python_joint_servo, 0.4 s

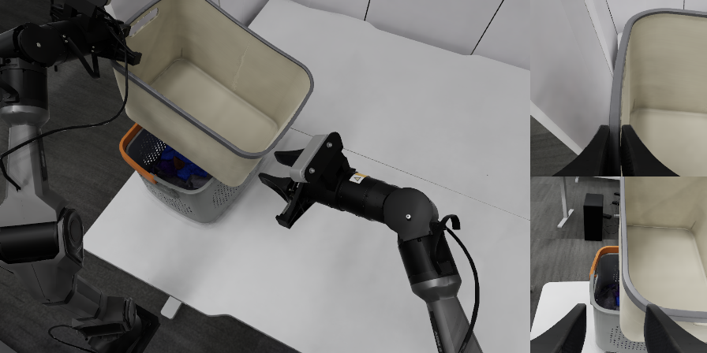R joints 38 103 -107 54 52 -64, 308 106 418, 13 92 -36, 99 -12 5, 39. L joints 35 92 -113 -27 60 43, 422 478 476, 87 11 -48, -2 -97 -25, 7. Camera 5 -28 942, 46 23 -86, 45 -89 0
right.servo_j([0.660, 1.799, -1.866, 0.939, 0.902, -1.122])
right.gripper.move(0.039)
left.servo_j([0.610, 1.614, -1.966, -0.475, 1.044, 0.753])
left.gripper.move(0.007)

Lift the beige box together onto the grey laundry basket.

right.servo_j([0.604, 1.682, -1.751, 0.975, 0.941, -1.179])
right.gripper.move(0.040)
left.servo_j([0.760, 1.725, -1.956, -0.693, 1.080, 0.874])
left.gripper.move(0.000)
